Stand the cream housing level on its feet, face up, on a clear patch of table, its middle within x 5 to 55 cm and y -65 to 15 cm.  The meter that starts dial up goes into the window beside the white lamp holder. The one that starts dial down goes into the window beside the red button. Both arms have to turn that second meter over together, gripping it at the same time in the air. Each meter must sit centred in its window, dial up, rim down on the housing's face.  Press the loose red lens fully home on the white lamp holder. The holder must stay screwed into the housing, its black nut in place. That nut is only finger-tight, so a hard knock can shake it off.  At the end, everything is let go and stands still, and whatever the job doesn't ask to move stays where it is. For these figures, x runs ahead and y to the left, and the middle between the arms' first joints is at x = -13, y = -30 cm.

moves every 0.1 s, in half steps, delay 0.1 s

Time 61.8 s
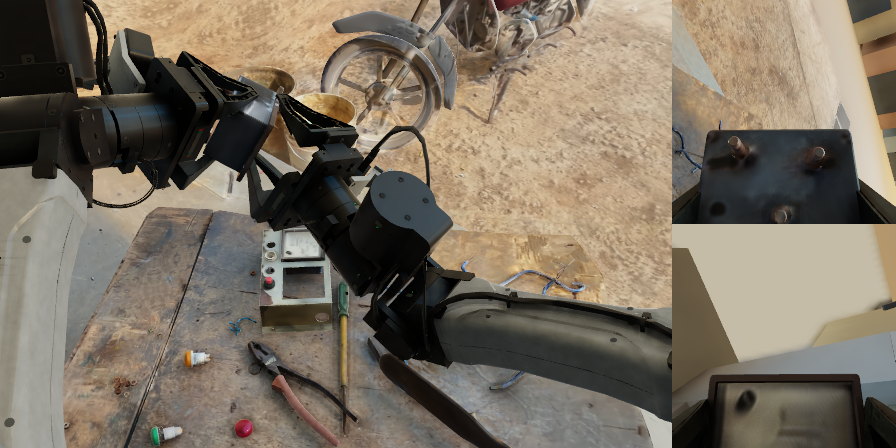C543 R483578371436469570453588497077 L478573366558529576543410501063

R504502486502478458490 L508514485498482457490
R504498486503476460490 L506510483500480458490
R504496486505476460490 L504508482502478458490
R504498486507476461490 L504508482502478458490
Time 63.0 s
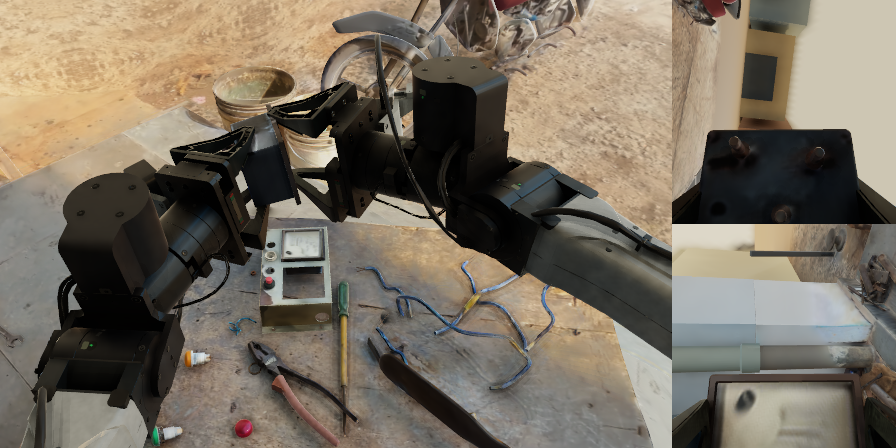C543 R486580366412520543523597500077 L482580359535488593474403497063

R499510494517474462490 L503516490514474459490
R499510494517476462490 L503516490513474461490
R497512492517476462490 L505516491513474461490
R497510492519476462490 L504516488513474461490
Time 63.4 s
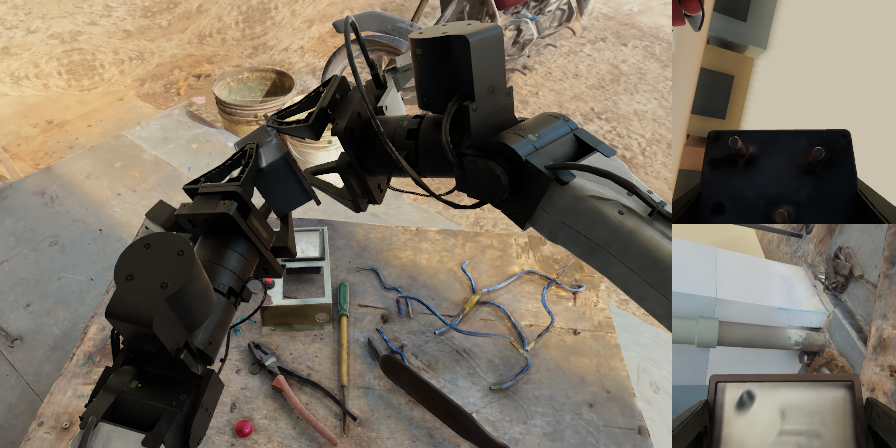C543 R487581365413536535542590512077 L484582357520474594455412485063

R495512495514482474490 L501514494510480473490
R494516497511484475490 L500518498507482475490
R494518497512484473490 L502518498507484475490
R495518495512484473490 L504518499507484475490
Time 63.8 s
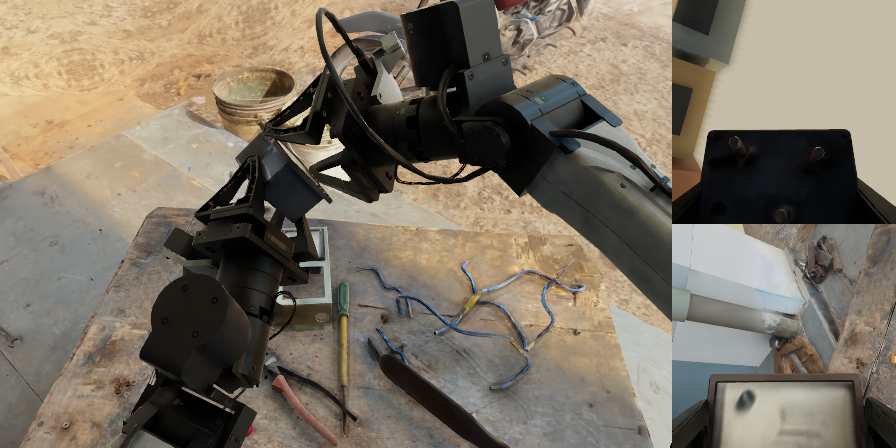C543 R488580363416545530552582524077 L485583356506464593446420473063

R497520495512484473490 L504520499507484475490
R497520495514484472490 L506520497510484473490
R497520495514484472490 L506520497510484473490
R494520499509490481490 L502518498504488482490
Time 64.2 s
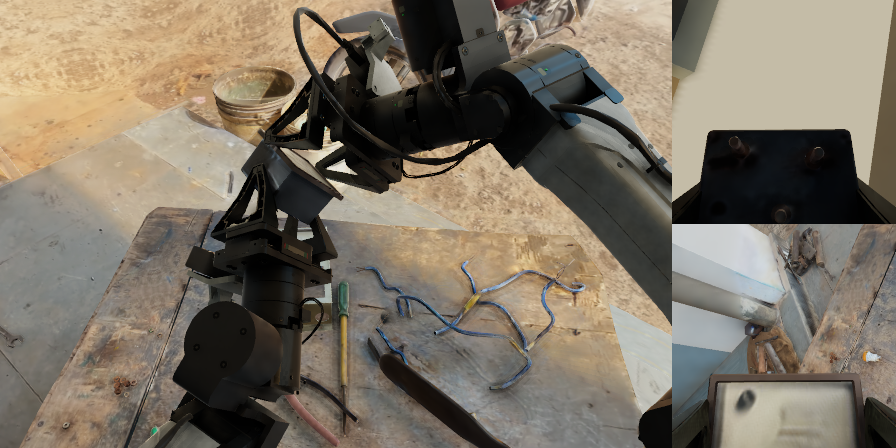C543 R489581363420554527560572535077 L487585355493457590438431462063

R494518501504494488490 L496514499499494490490
R494516499501498492490 L496510497499498494490
R494514499501498492490 L496508497499498494490
R494514499501498492490 L496508497499498494490
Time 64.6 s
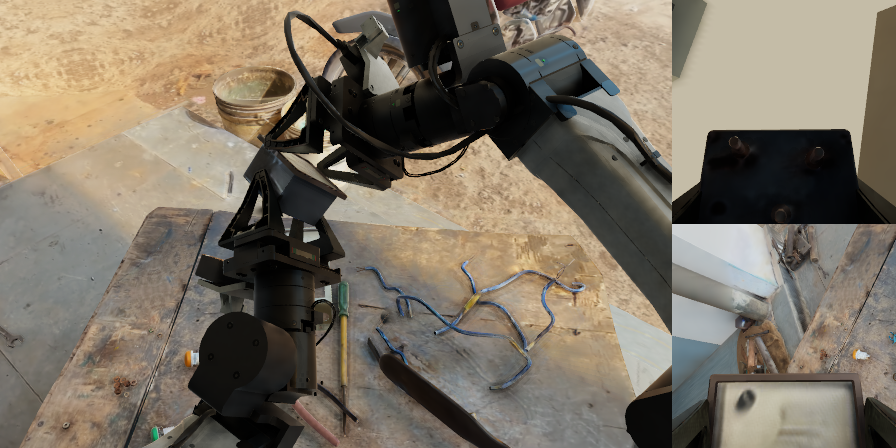C543 R489582363420555527561571536077 L487585355491457590438432461063

R494514499501498492490 L496508497499498494490
R494512499501498494490 L496508499
R498510500 L500504500
R500508500
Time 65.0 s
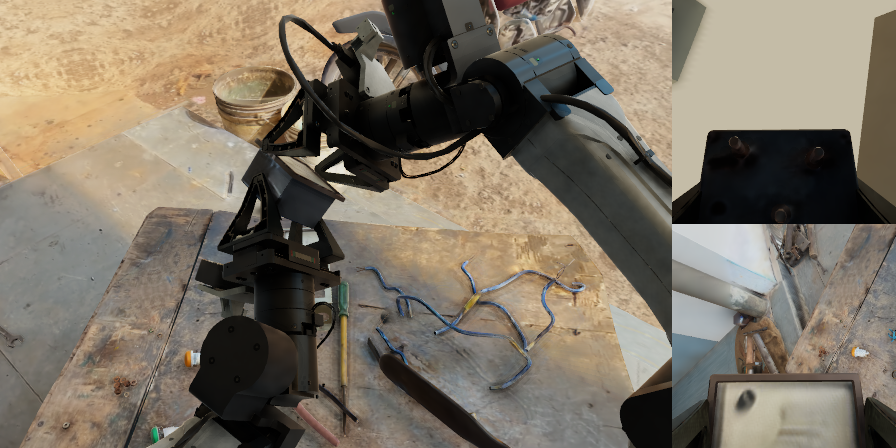C543 R488583362421556525561570536077 L487586355489458590437433461063

R500506500
R500504500
R498504500
hold
